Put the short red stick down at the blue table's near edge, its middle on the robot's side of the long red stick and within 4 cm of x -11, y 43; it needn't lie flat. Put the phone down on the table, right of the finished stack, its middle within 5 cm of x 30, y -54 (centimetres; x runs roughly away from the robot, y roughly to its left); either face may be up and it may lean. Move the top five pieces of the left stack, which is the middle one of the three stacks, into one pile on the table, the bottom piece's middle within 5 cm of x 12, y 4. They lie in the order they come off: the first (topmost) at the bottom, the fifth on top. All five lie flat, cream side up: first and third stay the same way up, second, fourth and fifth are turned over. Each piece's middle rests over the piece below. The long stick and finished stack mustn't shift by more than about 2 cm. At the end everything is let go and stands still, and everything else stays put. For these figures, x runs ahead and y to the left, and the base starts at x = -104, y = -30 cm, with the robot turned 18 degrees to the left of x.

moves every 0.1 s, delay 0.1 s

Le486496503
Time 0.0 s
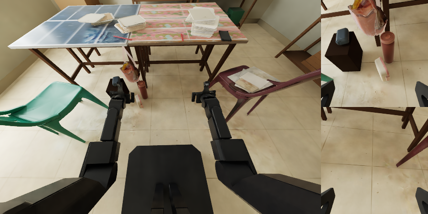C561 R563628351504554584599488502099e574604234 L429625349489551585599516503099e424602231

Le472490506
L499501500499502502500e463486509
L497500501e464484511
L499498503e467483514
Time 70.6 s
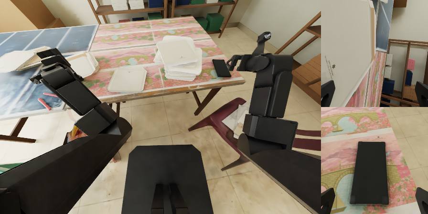C562 R601577361503556583600500496099e602593254 L383570351447529579484404524099e447597268

L507500480503499502500
L504501482
L503497486502499502500
L502497488502499503500
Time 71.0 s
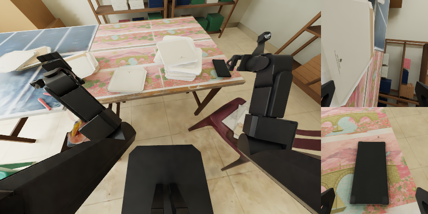C562 R601577361503556583600500496099e602593254 L386569346446525580486403521099e451600264

L503501488
L503501488501499501500e498506486
L502499489e497506486
L499500488500499503500
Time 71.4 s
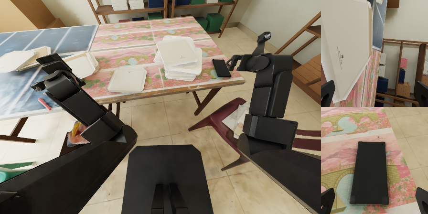C562 R601577361503556583600500496099e602593254 L388569344446523581485403518099e452601261

L499497492501499503500
L498497494
L498499496
L497500496
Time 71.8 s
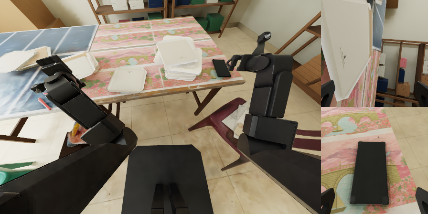C562 R601577361503556583600500496099e602593254 L388569342445522581487402517099e452602259

L498500496
L498500496
L498499496
L499499498
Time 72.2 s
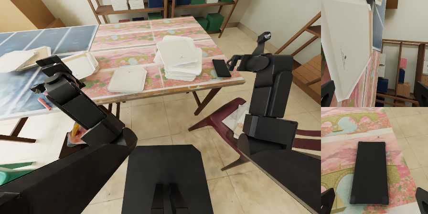C562 R601577361503556583600500496099e602593254 L388569342445522581487402517099e452602258

hold
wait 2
L499511498502500501500
L498523497504499503500
L498539496502499501500
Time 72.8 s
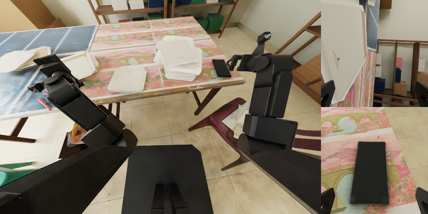C562 R601577361503556583600500496099e602593254 L387567341443512581495401511099e453604255

L499549498500500499500
L491532512e492503490
L485520524498500497500e478497509
L478506532
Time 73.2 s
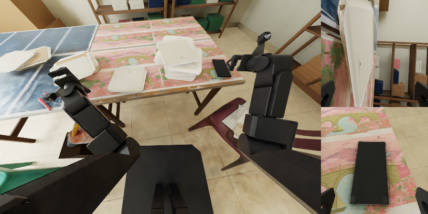C562 R601577361503556583600500496099e602593254 L385581343442513581493401511099e454605250

L480499533
L489501524
L496506511499501498460
L499504504499500499460
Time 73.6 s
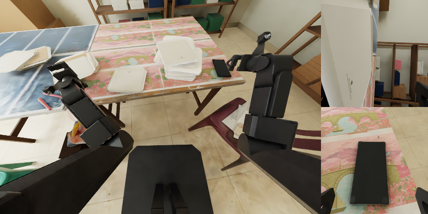C562 R601577361503556583600500496099e602593254 L380579350442512581494401510092e448603255

L499503503500500499460
L499503503500501499460
L499503503499501499460
L498502502499500499468
